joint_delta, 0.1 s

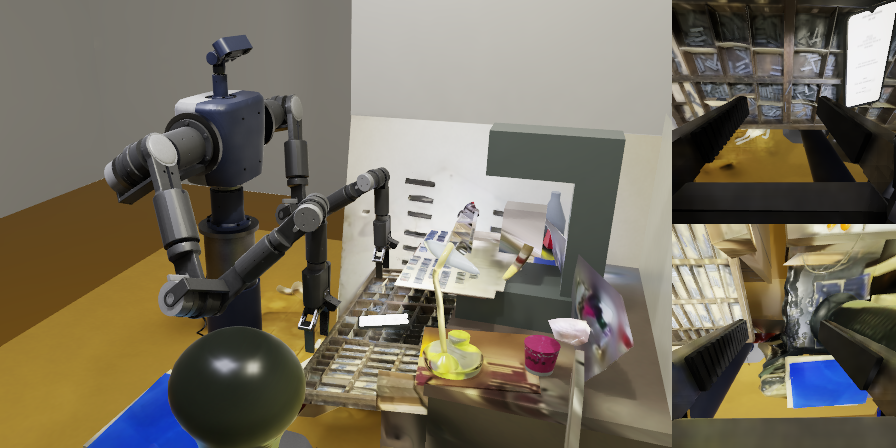R joints -57 63 88 -104 33 134 12, 464 -426 -17, 1 -2 -100, -3 -100 2, 75. L joints -102 -112 116 -105 18 123 -22, 433 242 -128, 4 1 -100, 2 -100 -1, 75. Camera 944 -1615 747, -32 88 -34, 94 34 0

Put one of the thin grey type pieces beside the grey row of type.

L509499506494501499500500
